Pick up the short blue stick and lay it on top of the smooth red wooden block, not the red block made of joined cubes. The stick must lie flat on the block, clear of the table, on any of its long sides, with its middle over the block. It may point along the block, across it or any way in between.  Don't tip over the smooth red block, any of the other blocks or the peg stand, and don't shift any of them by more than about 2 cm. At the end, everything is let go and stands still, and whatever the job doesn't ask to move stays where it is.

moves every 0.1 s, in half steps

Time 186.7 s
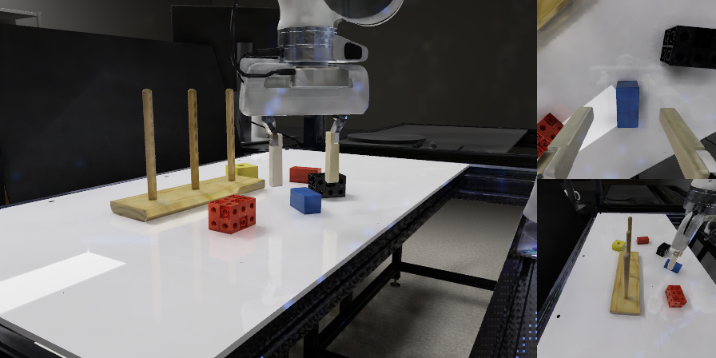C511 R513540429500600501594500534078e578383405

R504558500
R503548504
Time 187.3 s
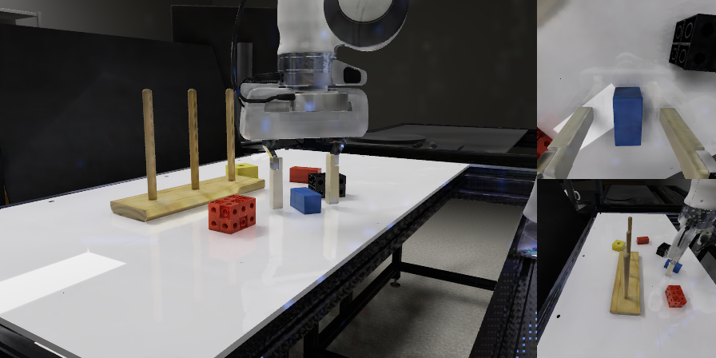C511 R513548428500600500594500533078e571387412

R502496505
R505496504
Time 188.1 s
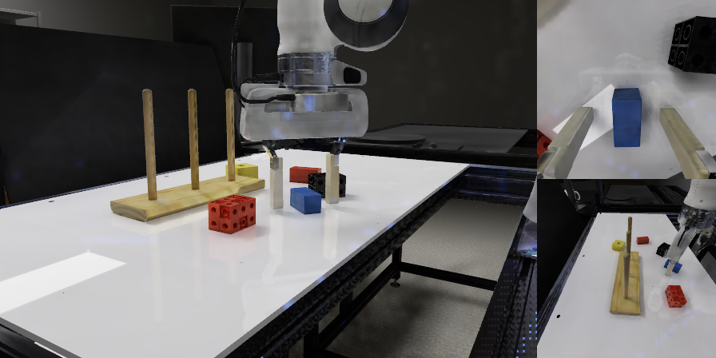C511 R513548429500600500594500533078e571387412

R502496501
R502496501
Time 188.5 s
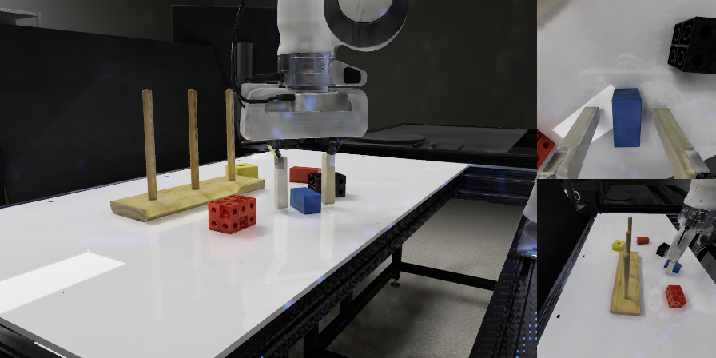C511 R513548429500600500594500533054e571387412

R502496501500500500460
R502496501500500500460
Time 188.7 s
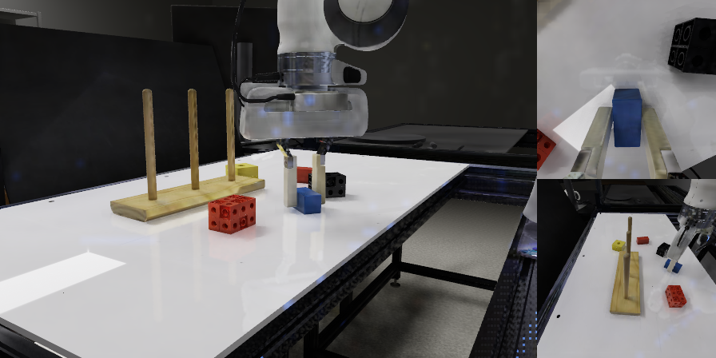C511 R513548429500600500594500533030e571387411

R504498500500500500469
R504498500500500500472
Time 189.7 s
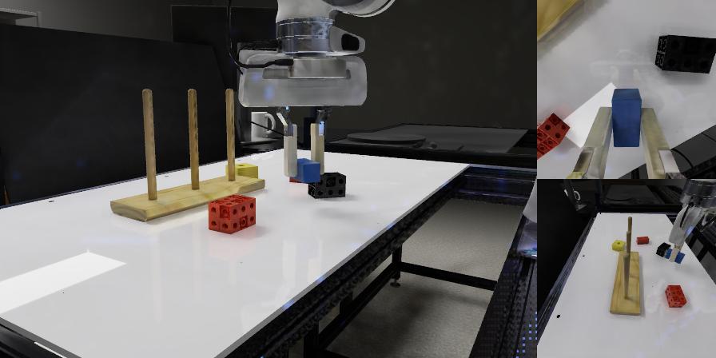C511 R513533433501600499594499533029e583382402

R516396631
R512428658
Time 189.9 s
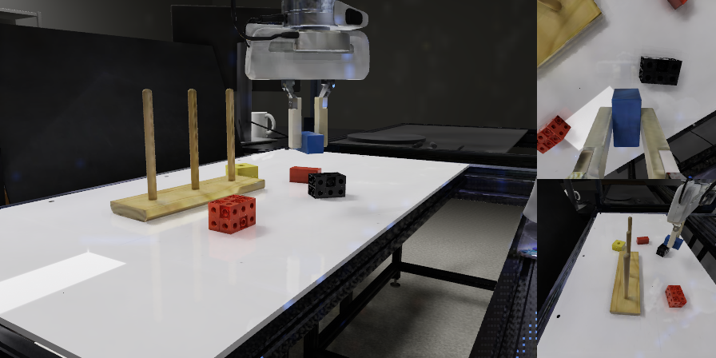C511 R515524442500600502594499533029e590380397

R508470673
R504500681
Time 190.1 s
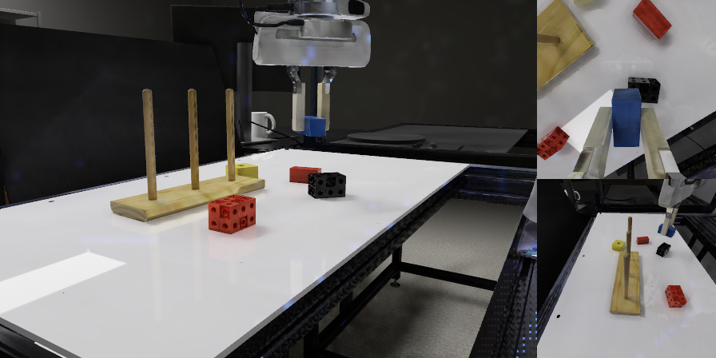C511 R517519454498600502595501532029e592380399

R501530673
R497554662495496496490
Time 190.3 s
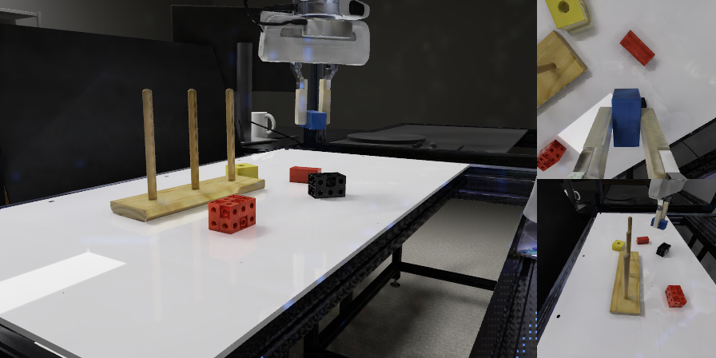C511 R518519466498600502595502531029e589381403

R491580628496496494490
R487598600496496494490
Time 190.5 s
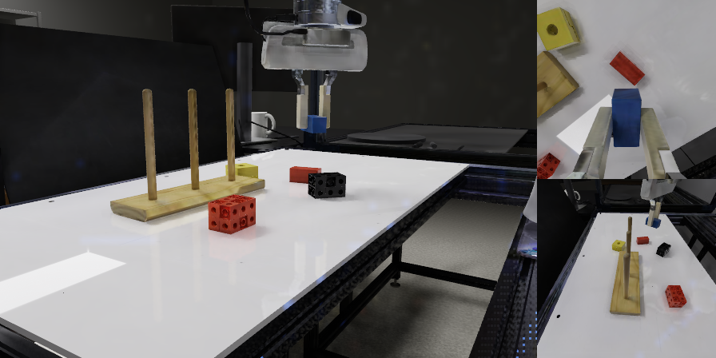C511 R519522475499600501595501531029e585382410

R483598569497494496490
R483592547499494497490
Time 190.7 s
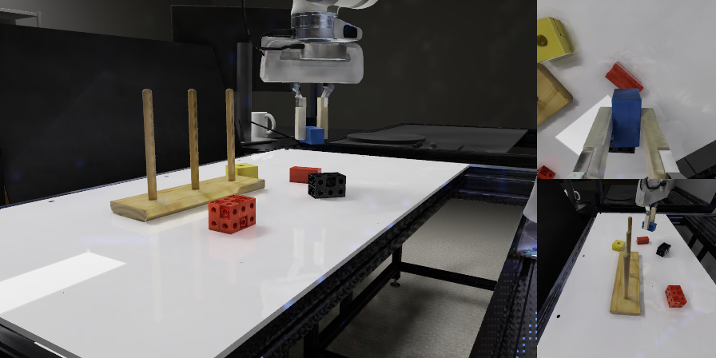C511 R519528478499600500595501531029e581384416

R486574535
R489556528
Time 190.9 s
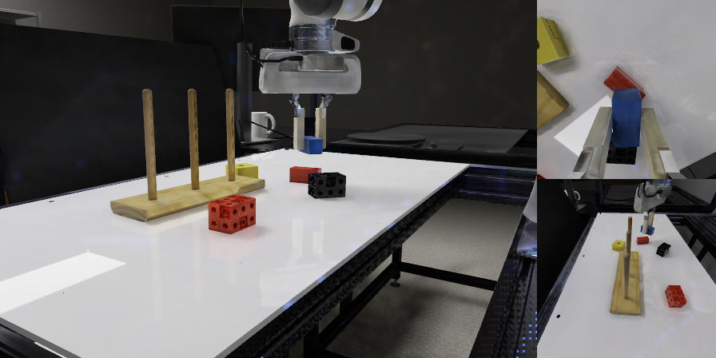C511 R518532479500600500595500532029e578386419

R490540526
R491530524
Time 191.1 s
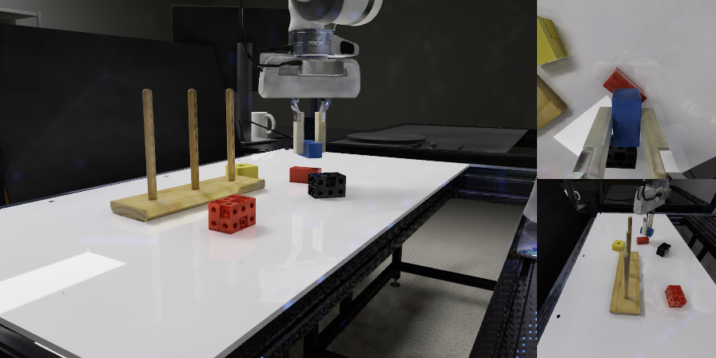C511 R518534479500600500595500532029e578387420

R493526525
R493524523
R493526523
R493526523
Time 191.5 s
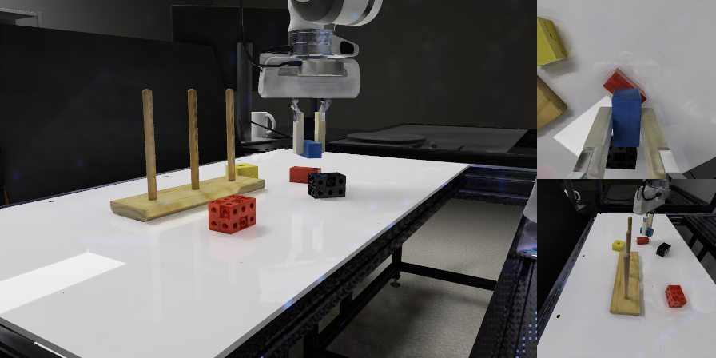C511 R518534479500600500595500532029e577387420

R493526523
R493524519
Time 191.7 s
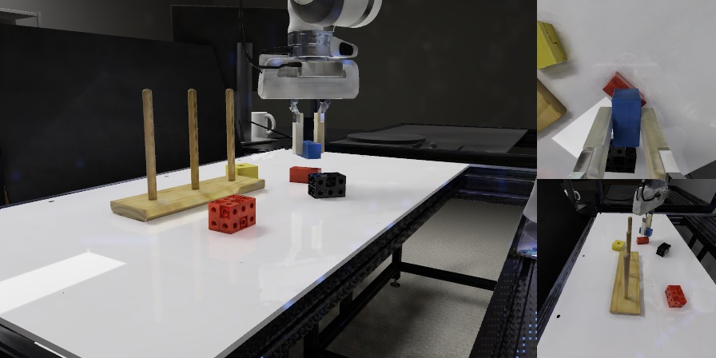C511 R518535481500600501594500533029e577387421

R496522514
R497514507
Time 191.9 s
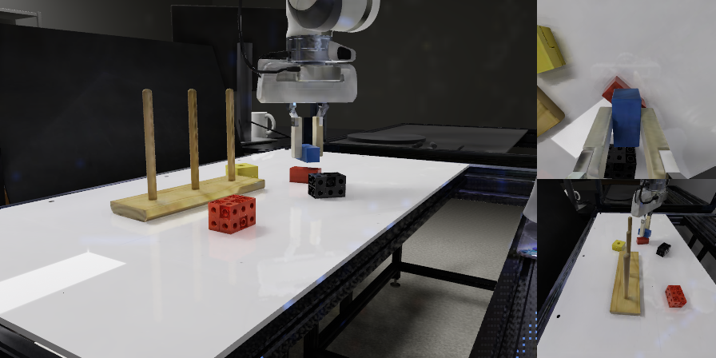C511 R517537482500600500594500533029e575388423

R498506504
hold
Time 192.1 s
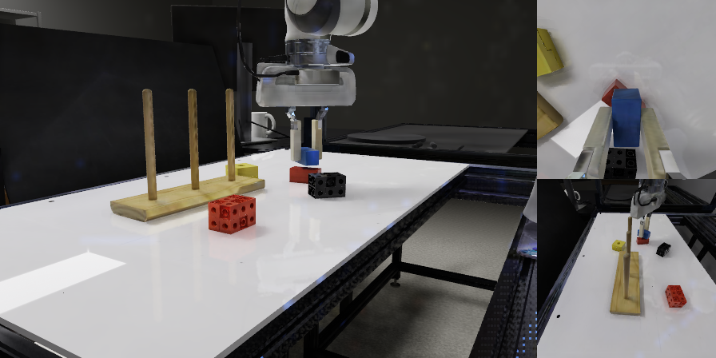C511 R517538482500600500594500533029e574389424

R501492498
R502492496
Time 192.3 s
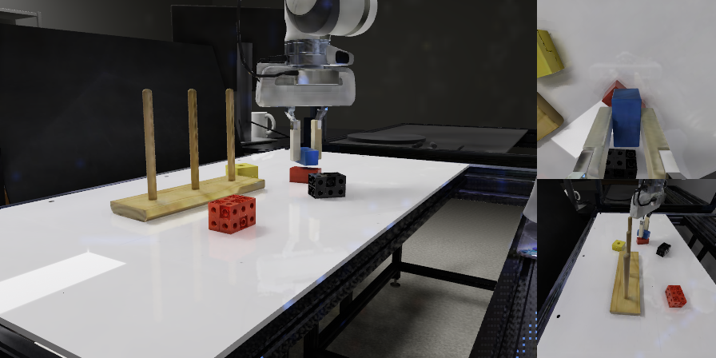C511 R517538483500600500594500533029e574389425

R503492495
R504492495
R504492495
R504492495
R504492495
R504494495
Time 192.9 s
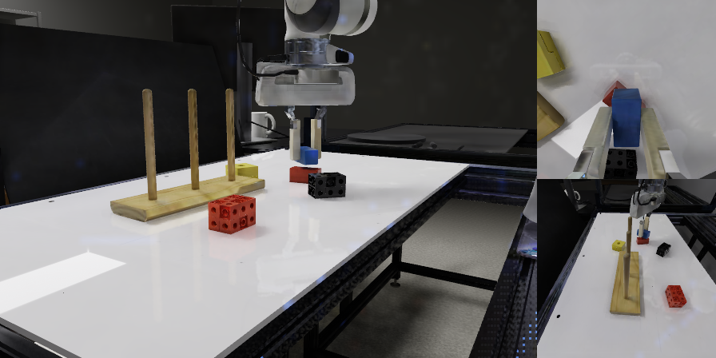C511 R517537483500600501594500533029e575389424

R505496494
R506498492
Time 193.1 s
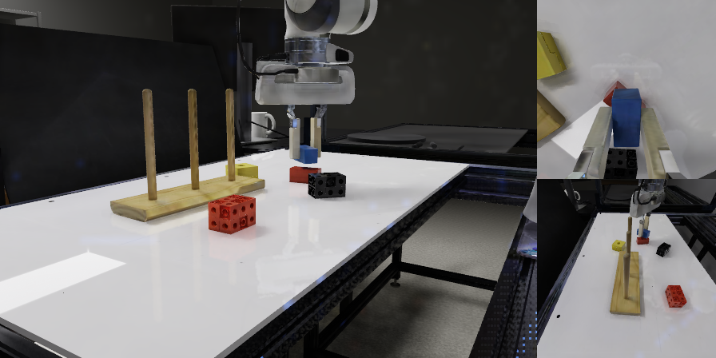C511 R517537483500600501594500533029e575389424

R506500492
R505500494
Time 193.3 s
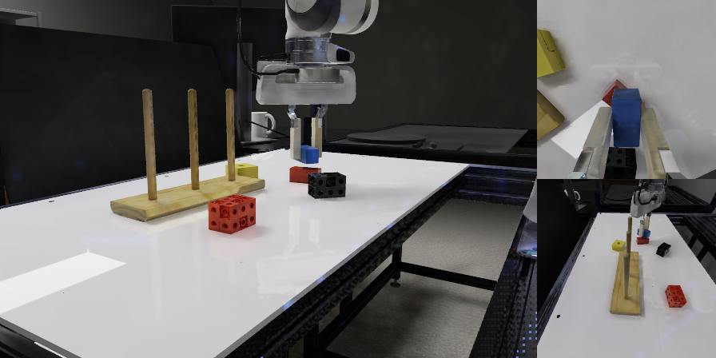C511 R517537482500600501594500533029e575389424

R503500495
hold
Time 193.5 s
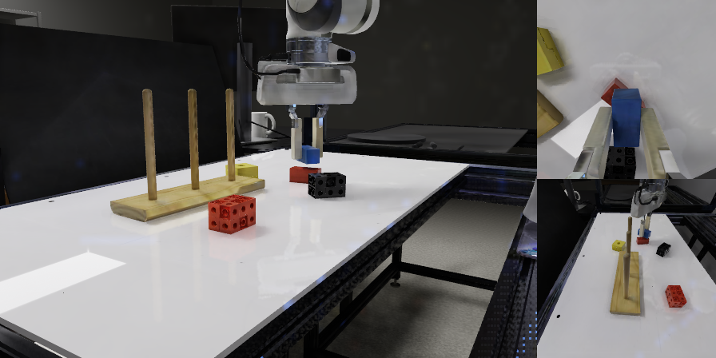C511 R517537482500600501594500533029e575389424

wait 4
R499506502
R496512503
R496518503
R496524503
R496526503
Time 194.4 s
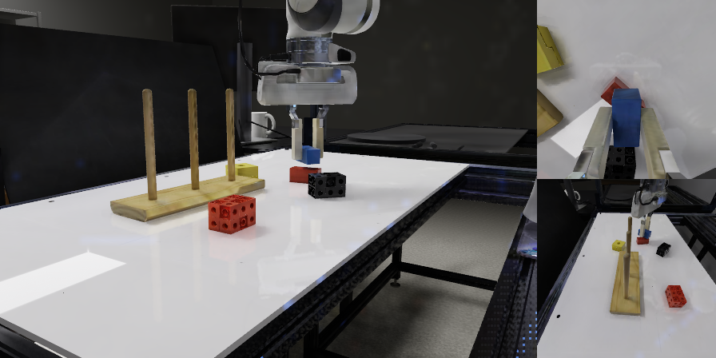C511 R518537482500600500594500533029e575389424

R494528504
R493526506
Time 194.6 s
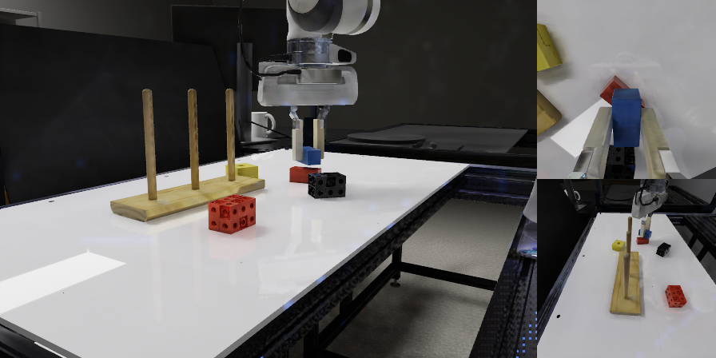C511 R518538481501600500594499533029e575389424

R492526507
R489524508
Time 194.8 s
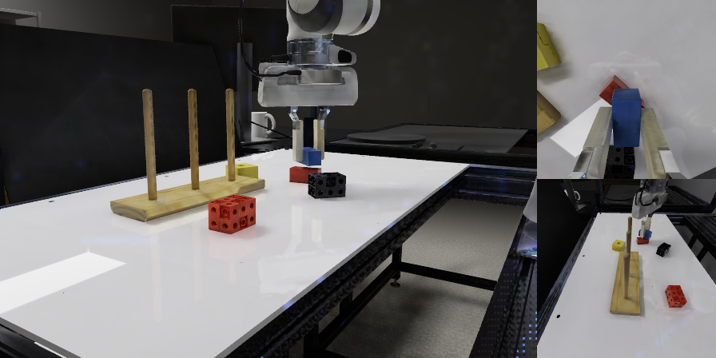C511 R518538481501600500594499533029e575389424

R489524508
R489522508
R489522508
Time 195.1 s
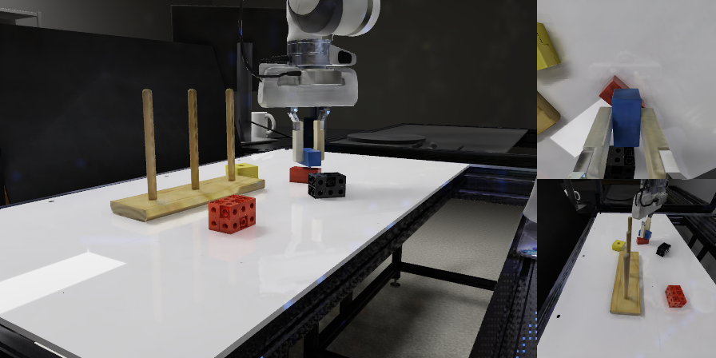C511 R518538481501600500594499534029e575389424

R489520508
R491516509
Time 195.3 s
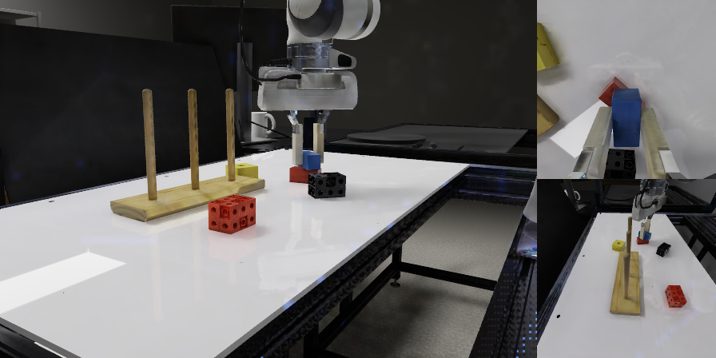C511 R518540481500600500594500534029e574390425

R491508509
R494504508
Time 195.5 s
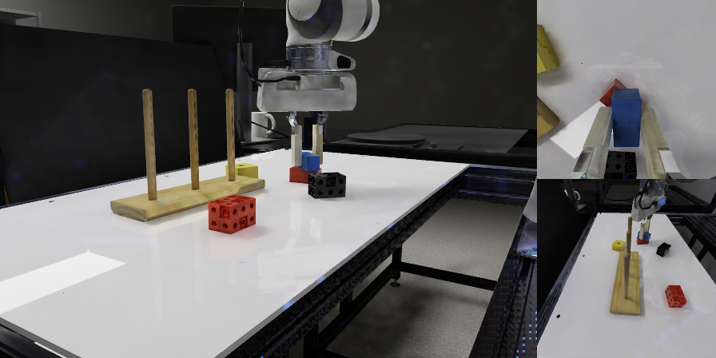C511 R517540482500600500594500534029e574390426

R495504506
R498504504
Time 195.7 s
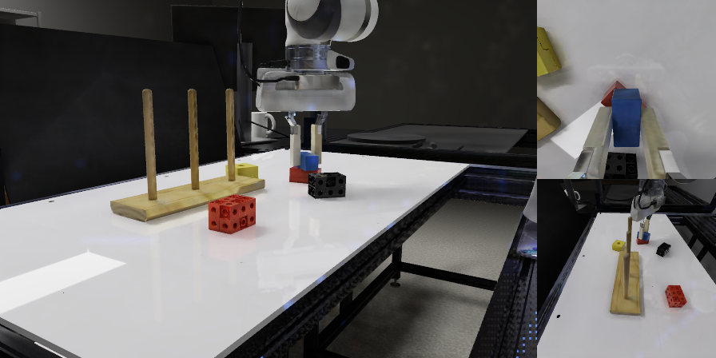C511 R517540482500600501594500534029e573390426

hold
R503504499
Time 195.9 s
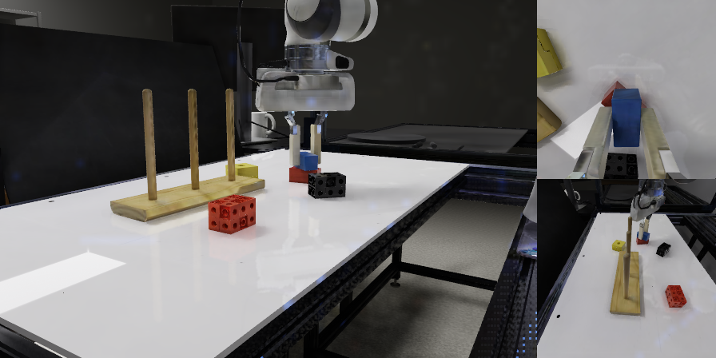C511 R517540482500600501594500534029e573390426

R503504499
R503504499
R503504499
R503504499
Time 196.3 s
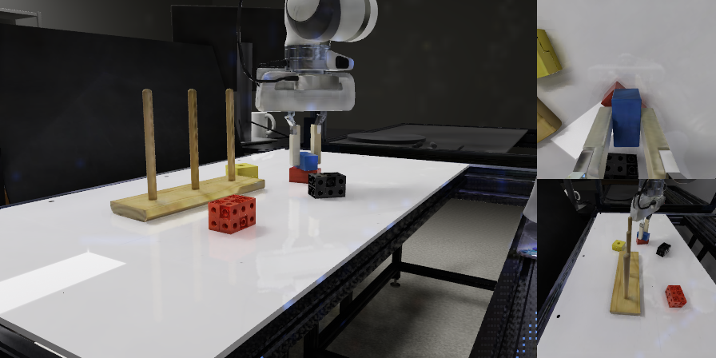C511 R517540482500600501594500534029e573390426

R503504499
R503504499
R503504499
R503504499498500499524
R503504499498500499524
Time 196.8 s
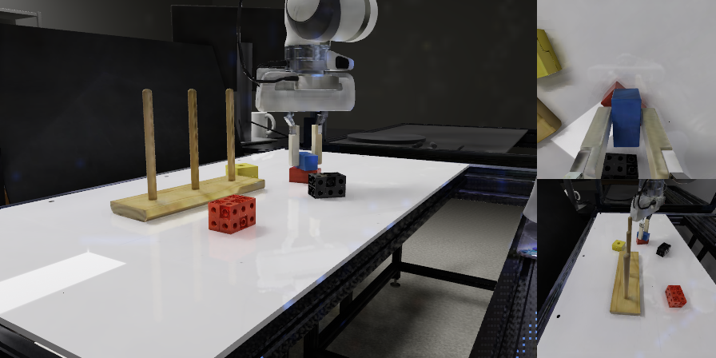C511 R517541482500600500594500533041e573390426

R503502499498500499519
R498496499
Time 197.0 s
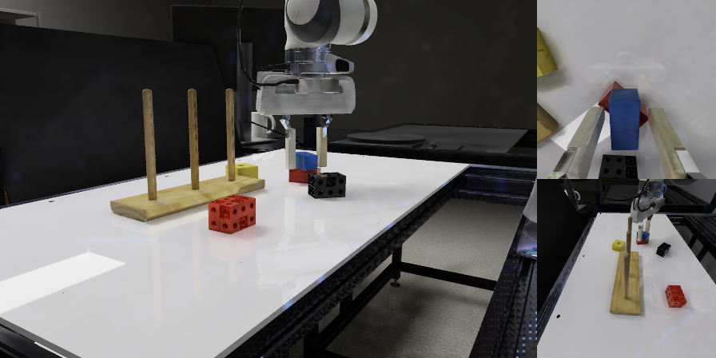C511 R517542482500600500594500533051e573391427

R498492499
R499492497
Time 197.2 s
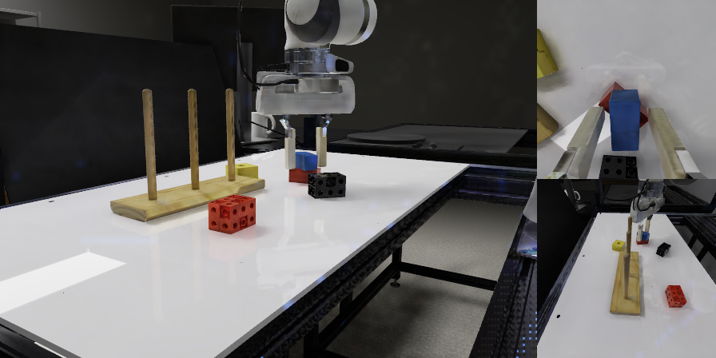C511 R517542482500600500594500533051e573391427

R499492497
R499464497
R499436497
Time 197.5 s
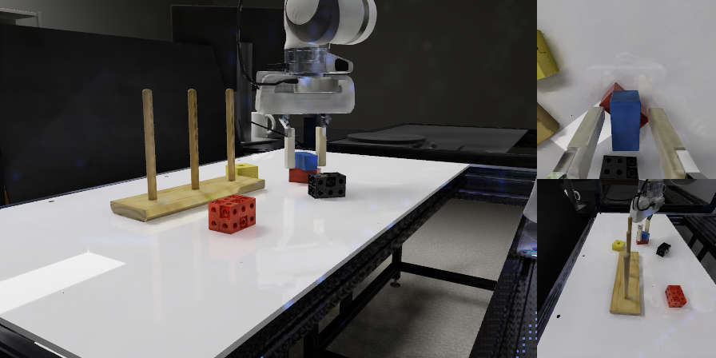C511 R517541483500600500594500533051e573391427

R502394496
R503358493
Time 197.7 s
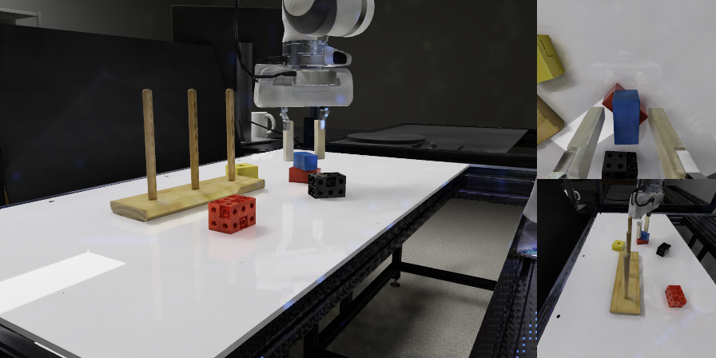C511 R516536484501600500594499533051e575389424

R506376487
R508412482
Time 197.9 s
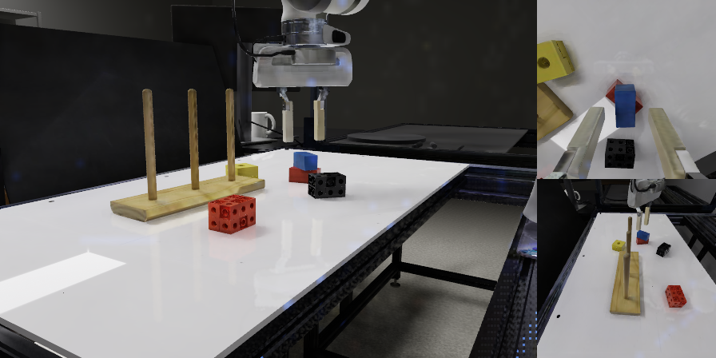C511 R516527485501600501594498533051e578386420

R508454477
R507486475
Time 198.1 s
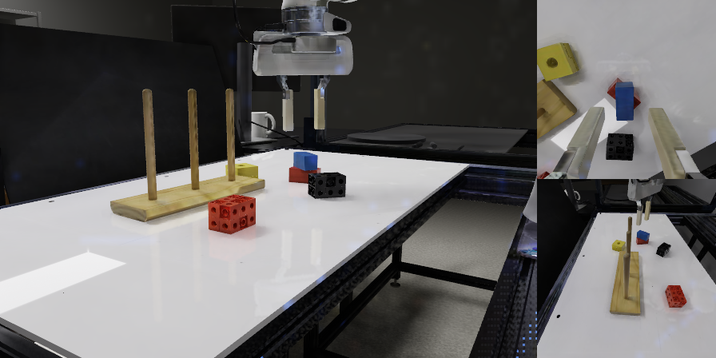C511 R516523486501600502594498533051e580385417

R508498473495500502500
R507498475495500502500
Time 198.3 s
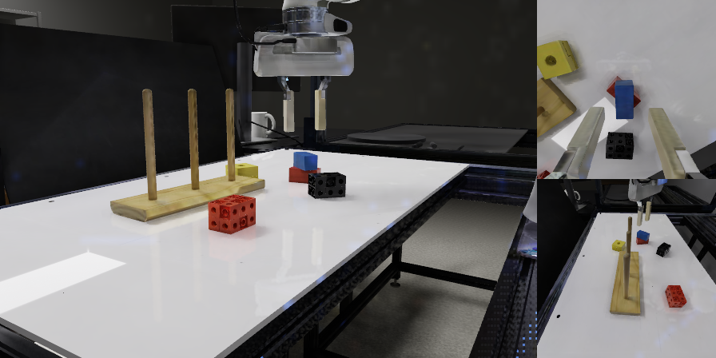C511 R516524484501600501594498533051e580385417

R506496478
R502492486
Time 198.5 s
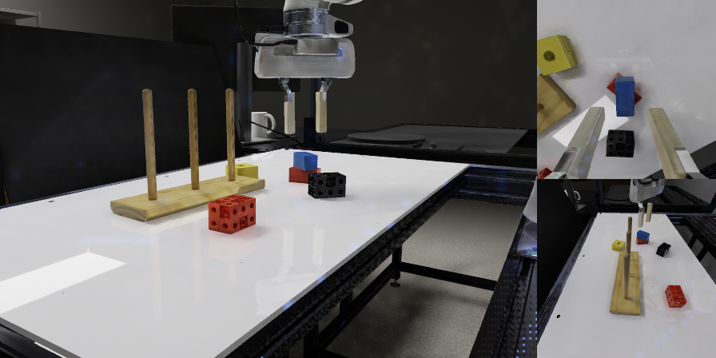C511 R517524483501600500594499533051e580385417

R502488492
R502488496
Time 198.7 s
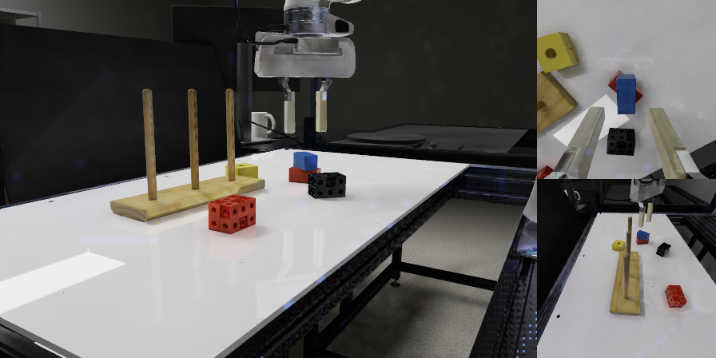C511 R517524482501600500594500533051e581385416

R503492499
R503496499
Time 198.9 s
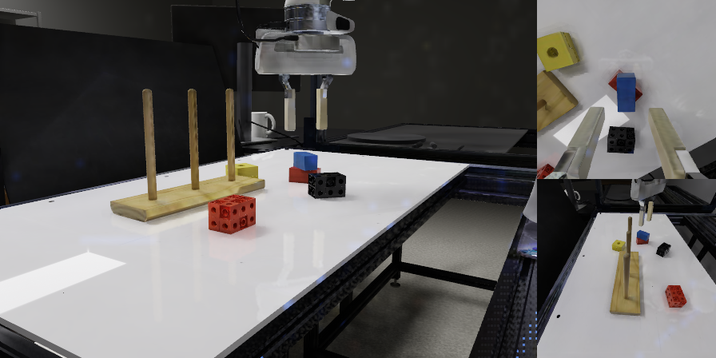C511 R517523482500600500594500533051e582384415

hold
hold
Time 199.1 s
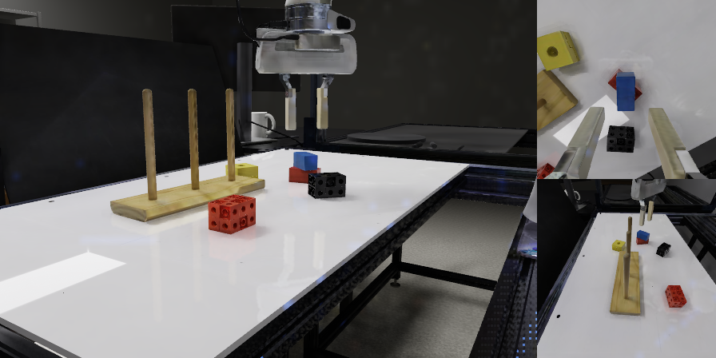C511 R517522482500600500594500533051e582384415

R499504502
R498504504
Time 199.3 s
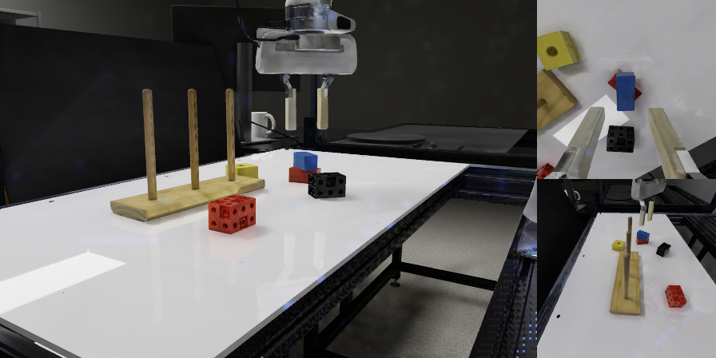C511 R517522482500600500594500533051e582384415

R498502504
R498502504
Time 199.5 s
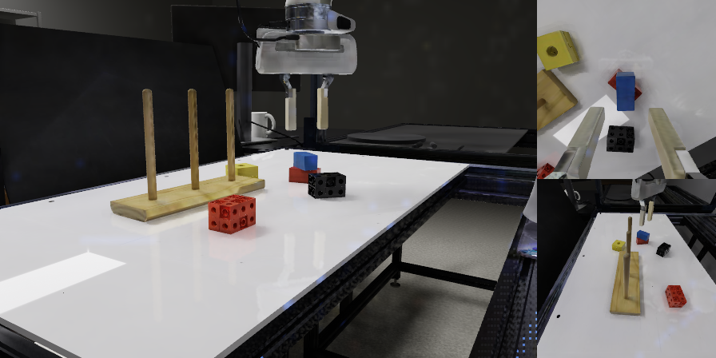C511 R517522482500600500594500533051e582384415

R498502504
R498502504
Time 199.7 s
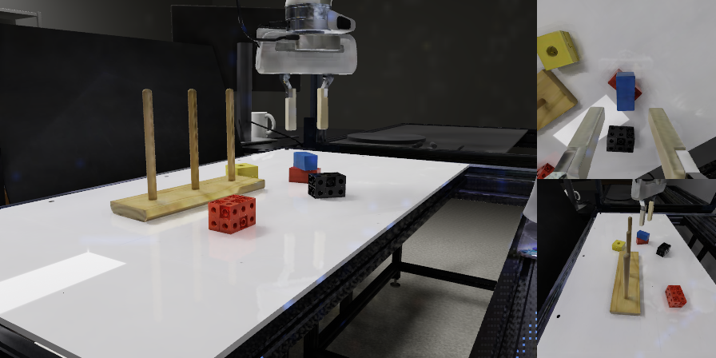C511 R517522482500600500594500533051e582384415

R498502504
R498502504
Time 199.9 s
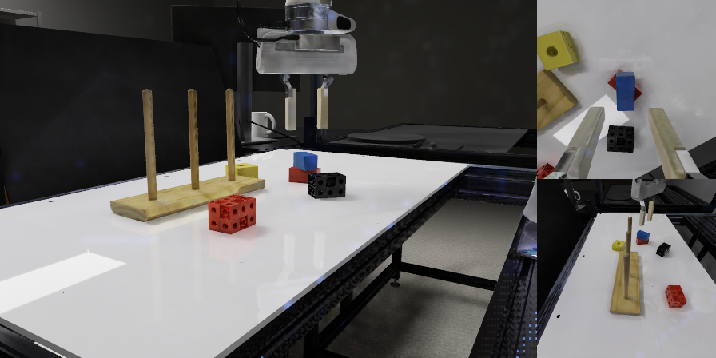C511 R517522482500600500594500533051e582384415

R498502504
R498502504
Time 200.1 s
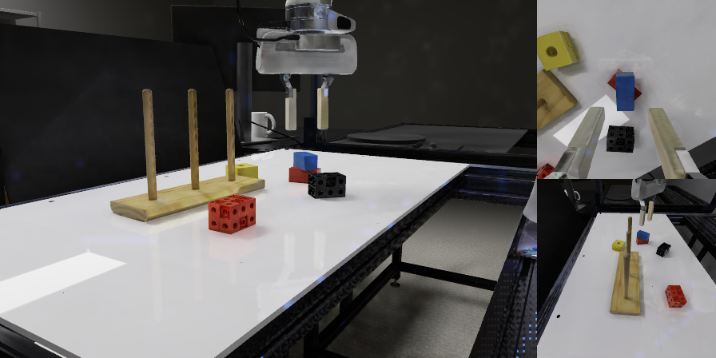C511 R517522482500600500594500533051e582384415

R496502503
R496502503
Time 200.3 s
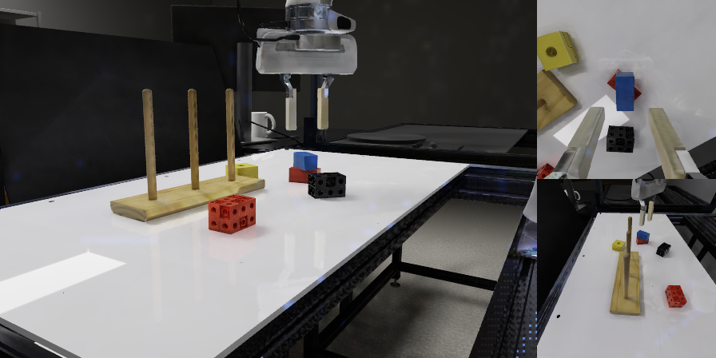C511 R517522482500600500594500533051e582384415

R496502503
R496502503
R496502503
R496502503
R496502503
done
